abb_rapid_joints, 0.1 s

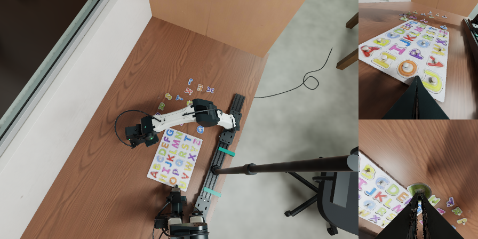R joints 33 127 106 -61 1 -18, 389 -7 90, 13 7 -99, 77 -63 6, 8. L joints 26 94 9 -12 62 89, 155 165 19, 34 -81 -47, -89 -44 13, 0. Camera 166 119 1115, 11 -27 -96, -92 -39 0
T_ROB_R: MoveAbsJ [33.1,126.8,105.9,-61.0,0.5,-17.7], vmax, fine, tool0;
T_ROB_R: g_MoveTo 8.0;
T_ROB_L: MoveAbsJ [25.6,93.8,8.6,-11.9,61.8,88.9], vmax, fine, tool0;
T_ROB_L: g_MoveTo 0.0;

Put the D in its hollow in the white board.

T_ROB_R: MoveAbsJ [35.1,126.2,103.1,-61.4,-0.1,-1.1], vmax, fine, tool0;
T_ROB_R: g_MoveTo 0.0;
T_ROB_L: MoveAbsJ [25.4,94.0,8.6,-11.6,54.8,88.1], vmax, fine, tool0;
